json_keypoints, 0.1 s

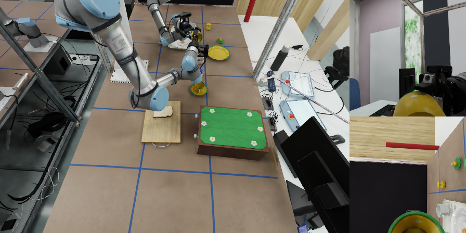R 499 3 315, 20 98 -7, 4 -8 -100, 87. L 491 19 314, 48 -88 9, -88 -48 0, 72. Camera 400 -1124 1003, -2 57 -82, 100 5 0
{"right": {"points": [475.2, -114.5, 323.7, 497.3, 7.2, 367.8, 501.6, -1.8, 261.5]}, "left": {"points": [434.1, 124.0, 304.0, 450.6, -3.2, 314.1, 531.8, 41.0, 314.5]}}

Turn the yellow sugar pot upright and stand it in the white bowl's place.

{"right": {"points": [474.1, -112.1, 323.5, 497.0, 8.0, 348.3, 499.7, 2.3, 281.0]}, "left": {"points": [434.3, 123.7, 303.7, 468.0, 6.0, 314.2, 514.5, 31.3, 314.5]}}
